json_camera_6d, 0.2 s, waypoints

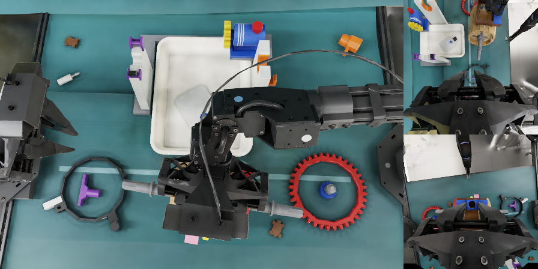R 9 125 551, -7 73 68, -99 -14 6, 30. L -209 9 558, 58 26 77, -4 95 -30, 21. Camera 785, -1 -30 -95
{"right": {"position": [0.009, 0.125, 0.551], "rotation": [-0.140, 0.671, -0.729, -0.988, -0.144, 0.057], "gripper": 0.030}, "left": {"position": [-0.209, 0.009, 0.558], "rotation": [0.811, -0.143, -0.567, -0.039, 0.954, -0.297], "gripper": 0.021}}

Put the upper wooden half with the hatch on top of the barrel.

{"right": {"position": [0.009, 0.126, 0.554], "rotation": [-0.141, 0.670, -0.729, -0.988, -0.144, 0.059], "gripper": 0.018}, "left": {"position": [-0.209, 0.009, 0.558], "rotation": [0.811, -0.145, -0.567, -0.039, 0.954, -0.299], "gripper": 0.021}}
